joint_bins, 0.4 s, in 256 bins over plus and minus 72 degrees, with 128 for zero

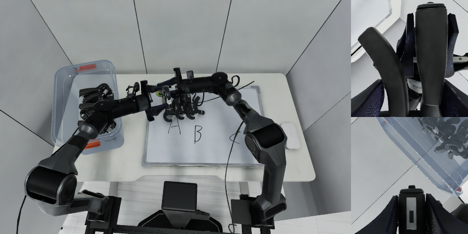R joints 27 119 -100 80 59 32, 399 79 284, 7 96 -26, -66 -15 -74, 28. L joints -13 83 -56 -91 44 -23, 345 64 311, 48 -84 -26, 66 15 74, 57. Camera -89 6 961, 47 2 -88, 3 -100 -1

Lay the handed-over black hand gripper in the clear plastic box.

128 128 128 128 128 127 0 128 128 128 128 128 128 41
